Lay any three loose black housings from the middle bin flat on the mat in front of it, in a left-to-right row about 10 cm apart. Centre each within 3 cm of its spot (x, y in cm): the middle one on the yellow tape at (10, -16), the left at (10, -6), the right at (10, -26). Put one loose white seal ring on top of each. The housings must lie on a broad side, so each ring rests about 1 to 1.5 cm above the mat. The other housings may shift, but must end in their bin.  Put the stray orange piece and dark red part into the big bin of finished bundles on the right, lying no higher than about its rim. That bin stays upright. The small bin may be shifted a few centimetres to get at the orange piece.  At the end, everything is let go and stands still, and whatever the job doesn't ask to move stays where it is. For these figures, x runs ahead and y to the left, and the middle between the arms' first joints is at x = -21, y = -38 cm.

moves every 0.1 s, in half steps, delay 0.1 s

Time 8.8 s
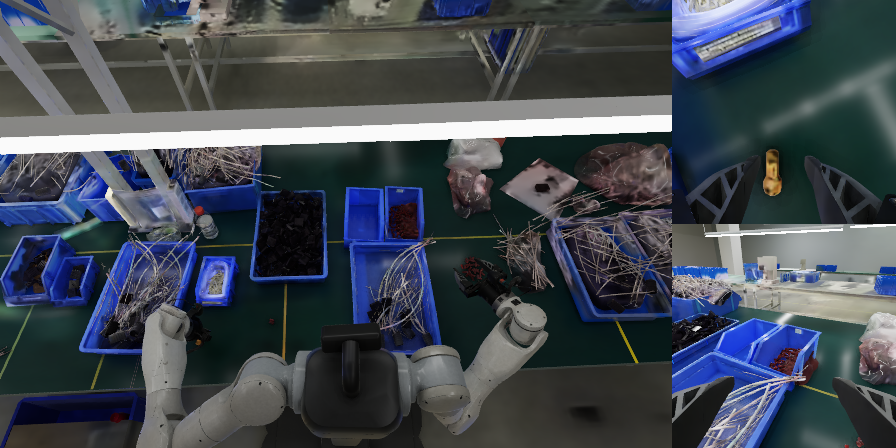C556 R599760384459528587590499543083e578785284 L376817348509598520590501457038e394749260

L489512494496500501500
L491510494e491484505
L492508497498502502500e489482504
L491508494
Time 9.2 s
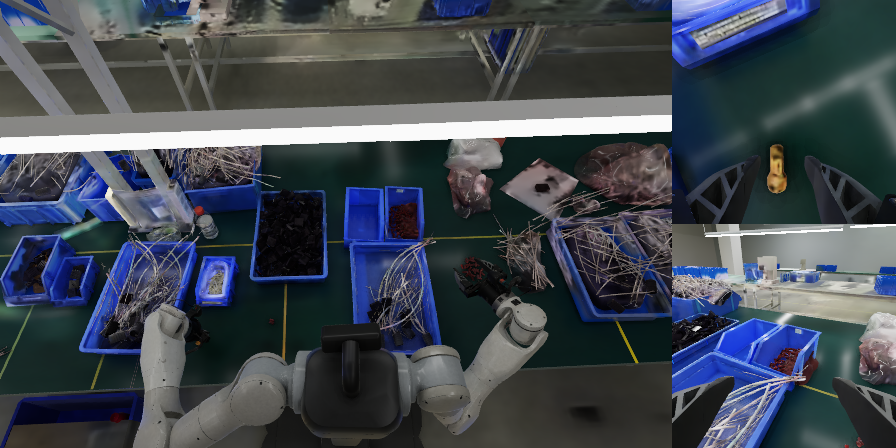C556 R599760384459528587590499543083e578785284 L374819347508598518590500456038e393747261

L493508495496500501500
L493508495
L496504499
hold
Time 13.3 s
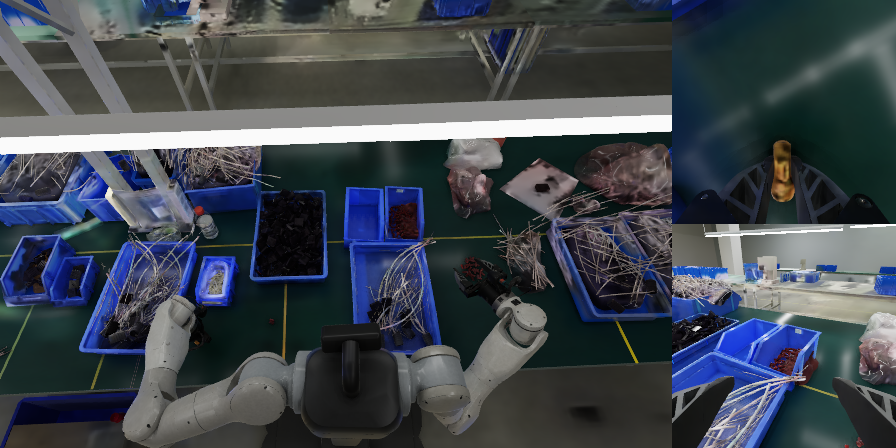C556 R599760384459528587590499543083e578785284 L371828346500600501588501453012e387741271

L500500500500500500489
L500488500
L500476500
L500452498
L500434500
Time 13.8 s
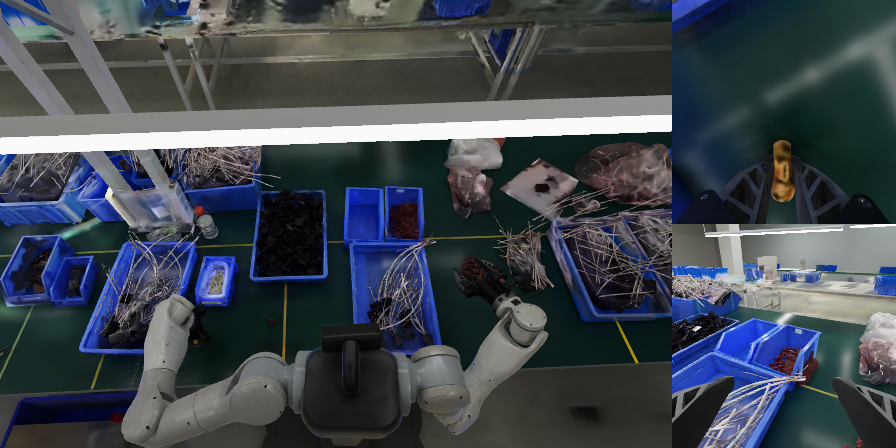C556 R599760384459528587590499543083e578785284 L371824345500600501589501453012e387740270

L502456502
L502488500
L503502496
hold
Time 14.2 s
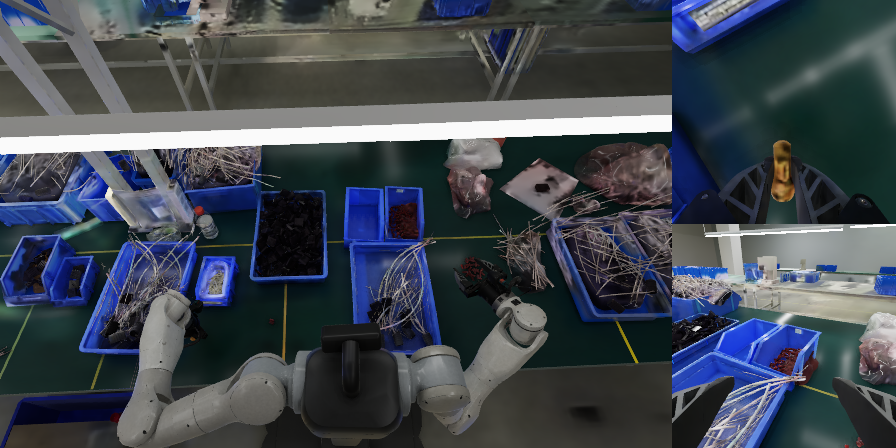C556 R599760384459528587590499543083e578785284 L371817346499600502588501453012e387737269

hold
L527478511503516496490
L553456524509532495490
L563442532511540494490
L566446528511540494490
L564450530511538496490
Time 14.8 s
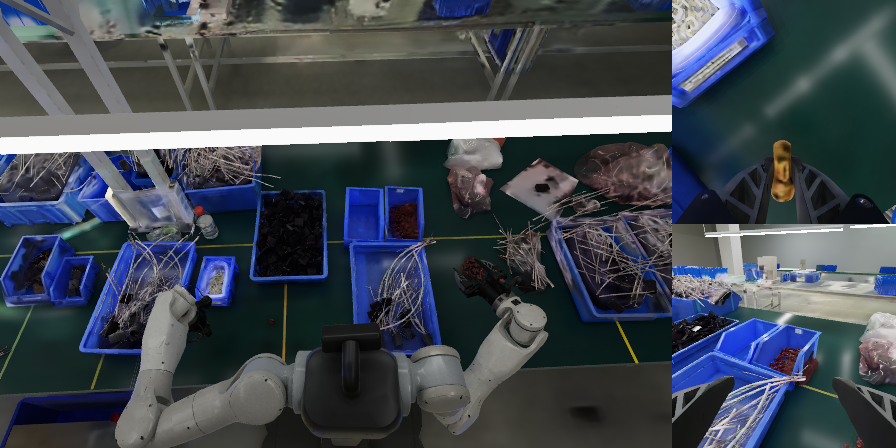C556 R599760384459528587590499543083e578785284 L381808350504600507576501435012e387735268

L568454530511538494490e493474507
L568466530509530495490e489468516
L564476530504522499490
L562480527502516498490
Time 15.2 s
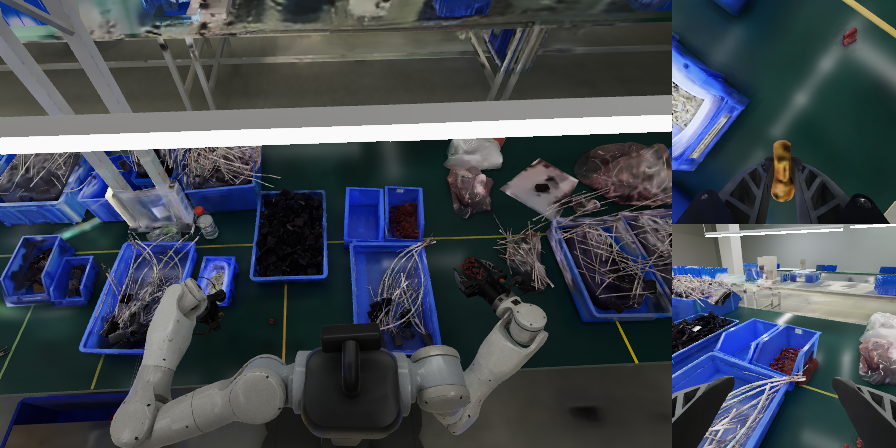C556 R599760384459528587590499543083e578785284 L394800356510599512559504420012e385731270

L562486529504512499490
L566494530502508498490
L568496530502508498490
L547496522502506500490
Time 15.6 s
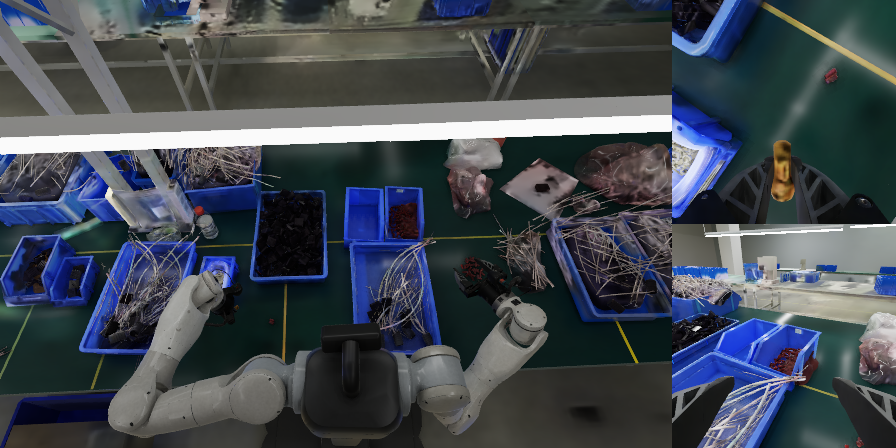C556 R599760384459528587590499543083e578785284 L408798362512598513553504416012e383727277

L547498521502506500490
L558498527502506500490
L566498530502508500490
L545500522
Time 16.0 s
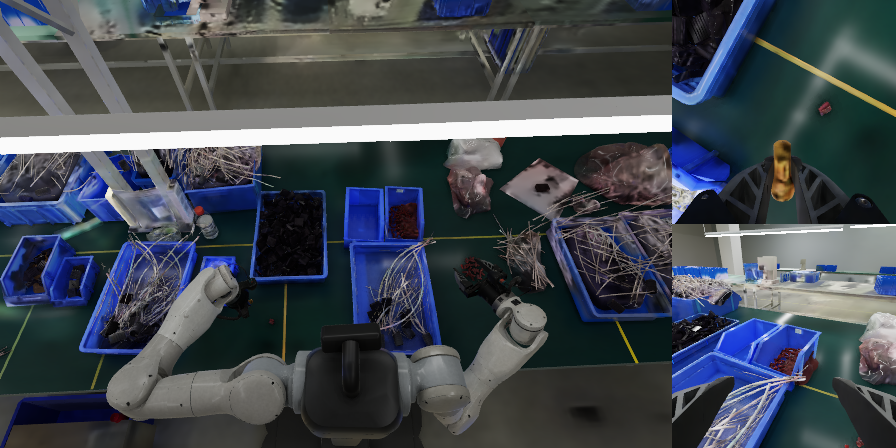C556 R599760384459528587590499543083e578785284 L419798367513598514550506414012e382721286

L545500520500506500490
L557502524500506500490
L564502530502506500490
L545502520
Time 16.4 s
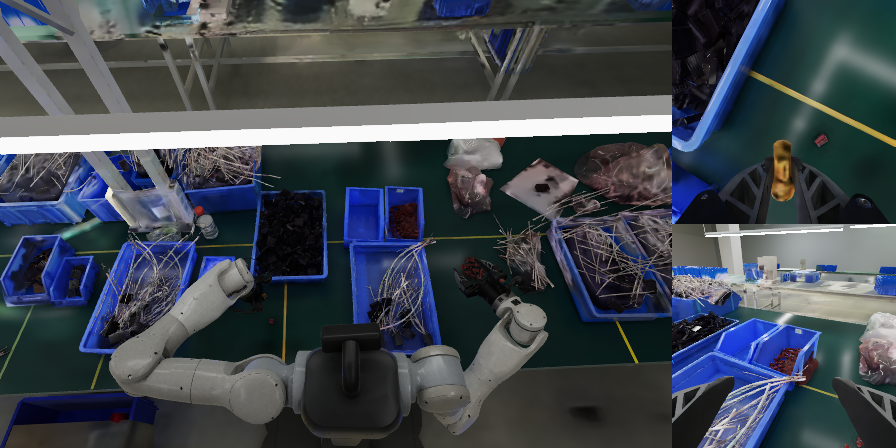C556 R599760384459528587590499543083e578785284 L431797373514598514547506412012e383713298

L545502520500506500490
L556500526500506500490
L565500532502508500490
L545500522
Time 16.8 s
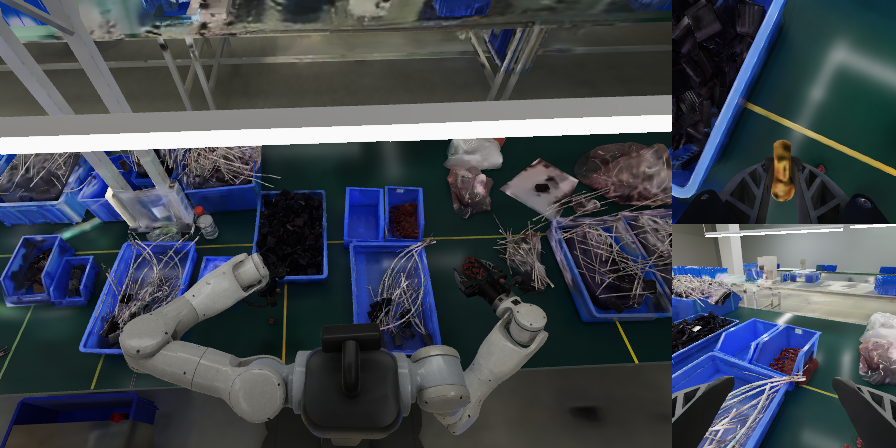C556 R599760384459528587590499543083e578785284 L442798377515598514543506410012e387708309

L545500522502504500490e526474549
L556500528502504498490e534470559
L563498533502508500490
L542500526
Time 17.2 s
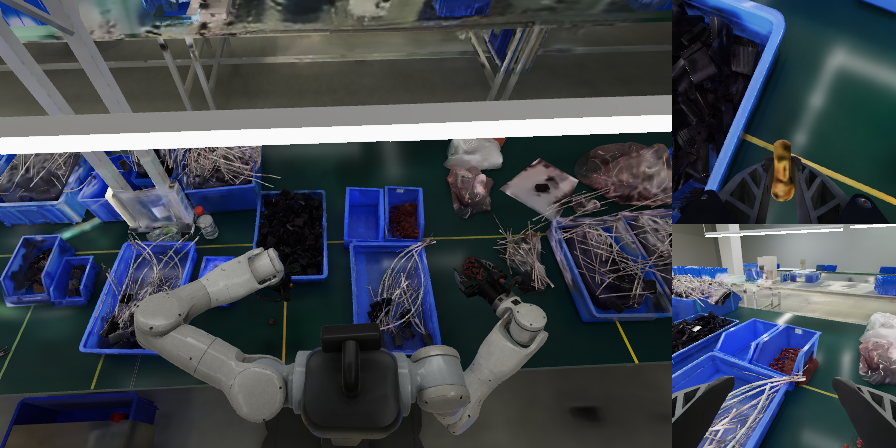C556 R599760384459528587590499543083e578785284 L453798382516598515540507408012e393704320

L544500526502504500490
L556500530502504498490
L567500532502506498490e553474556
L546500524e548468541
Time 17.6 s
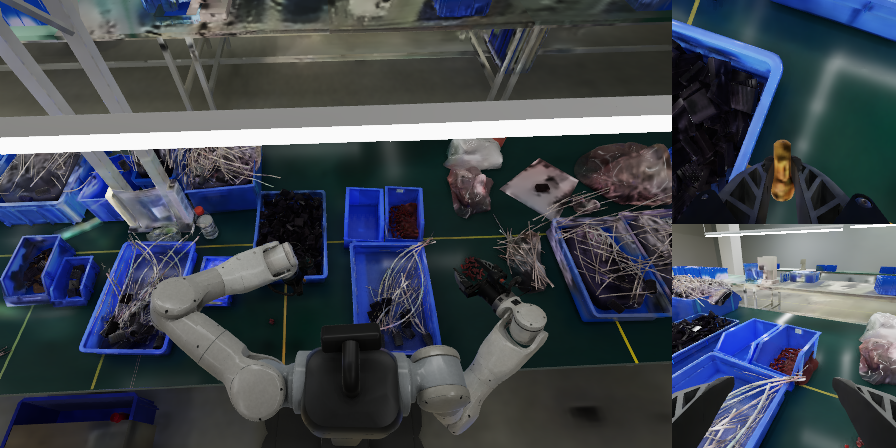C556 R599760384459528587590499543083e578785284 L465798387518597515536507407012e400703330

L542498528504504501490
L553500532504506501490
L567500532502508498490
L548498525e551478531
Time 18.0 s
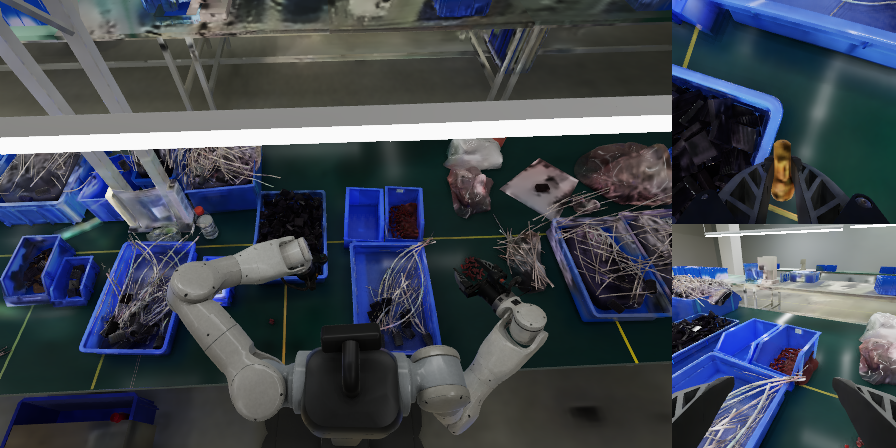C556 R599760384459528587590499543083e578785284 L476798392518597515532509406012e409699338

L546498524502504498490e556476530
L553498534504504501490
L565500536502506500490
L546500526
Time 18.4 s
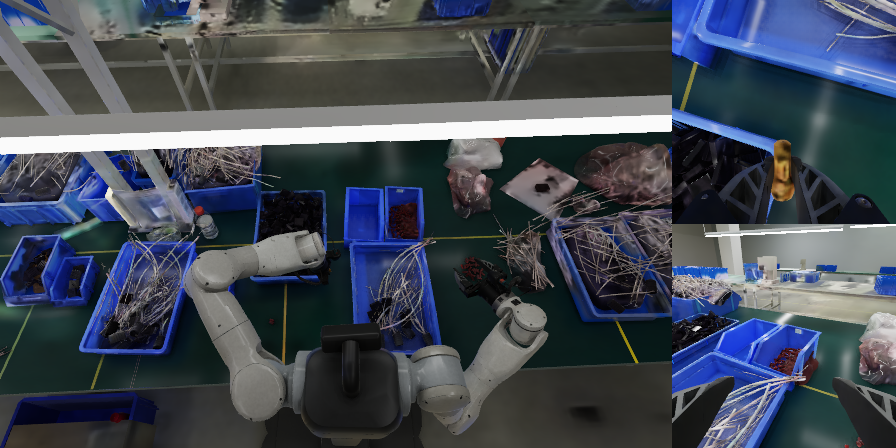C556 R599760384459528587590499543083e578785284 L487798397520597516529509405012e420696345

L546498526502504498490e551490519
L558500528e563488521
L567496534504506501490
L544498528
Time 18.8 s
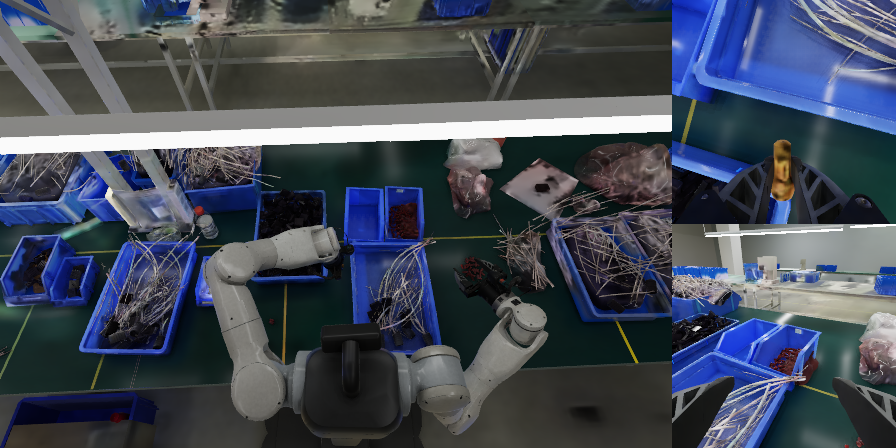C556 R599760384459528587590499543083e578785284 L498798402521597516526510404012e432696350

L548498527502504498490
L558500530502504498490
L571498533502506498490e574504515
L548498525e560498506
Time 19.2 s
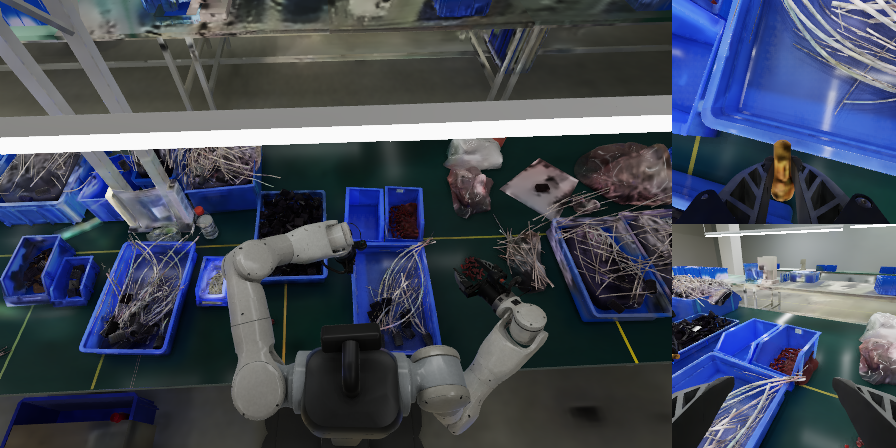C556 R599760384459528587590499543083e578785284 L510798407522596516522511403012e442698353

L544502528502504498490
L553510534502506498490
L565516532502508498490
L542508526
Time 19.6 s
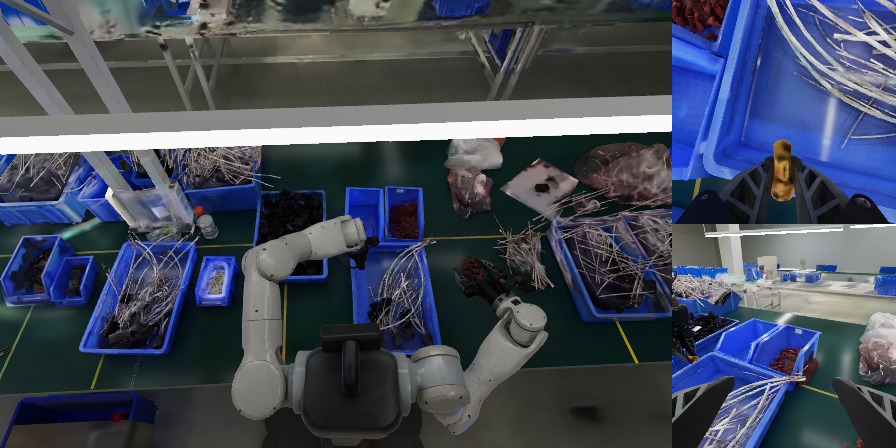C556 R599760384459528587590499543083e578785284 L521799412524596516518512402012e454701355

L518532515504504501490
L506558509504506501490e528530503
L508574501500506500490e532536504
L505548507
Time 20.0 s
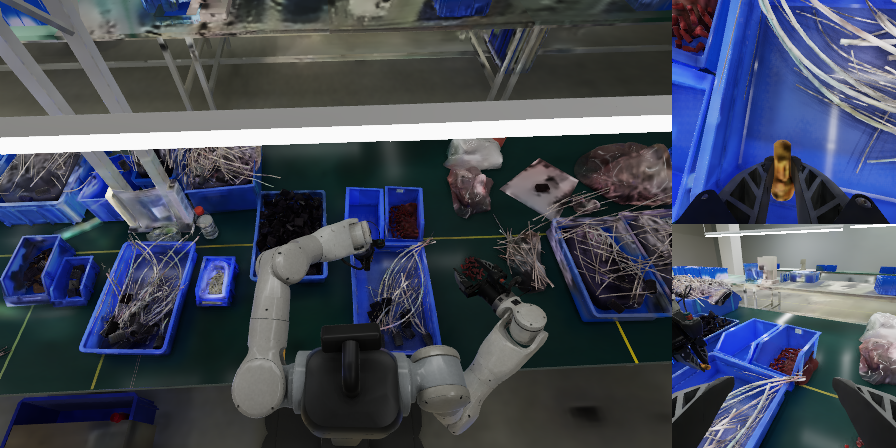C556 R599760384459528587590499543083e578785284 L526808415525596516514513402012e461707356

L501542504502502498490
L501538504
L500540500e520520500
L502528502e525512498
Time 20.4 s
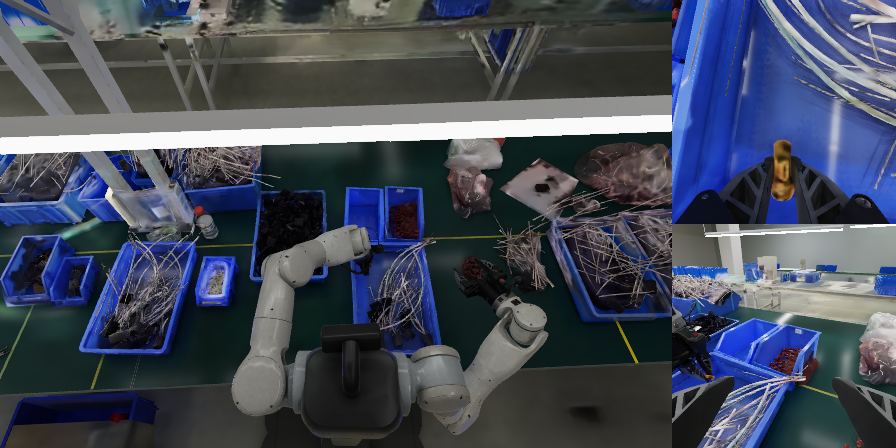C556 R599760384459528587590499543083e578785284 L526817415526595516513513402012e463712356

L499522504
L499518506
L502516502
L502512500
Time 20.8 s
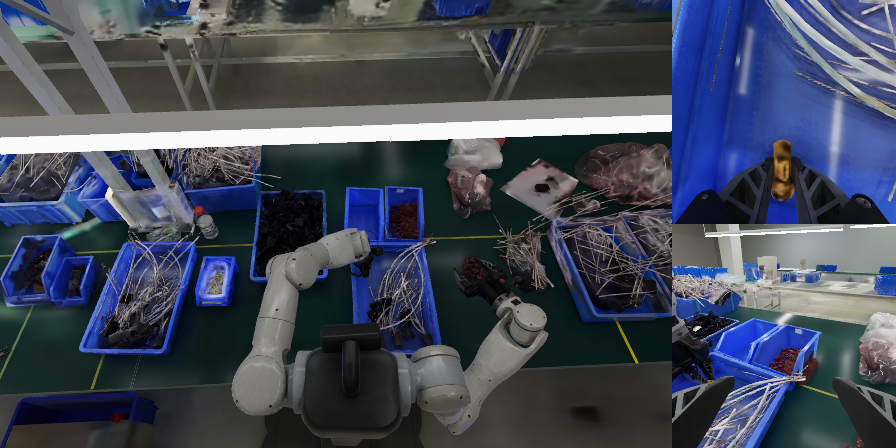C556 R599760384459528587590499543083e578785284 L526821415525595517513514402012e466715356

L500510502
L502510502e519500497
L502510502e521500496
L501506506
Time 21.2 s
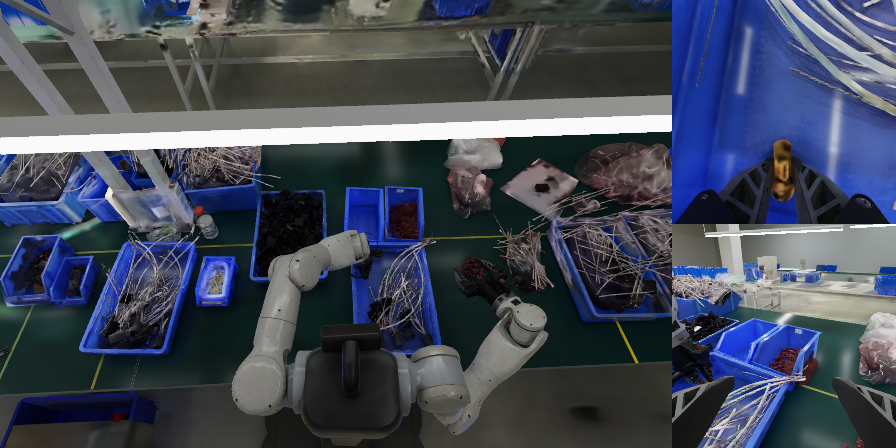C556 R599760384459528587590499543083e578785284 L526824415526595516513513402012e468716356

L499502508
hold
hold
hold
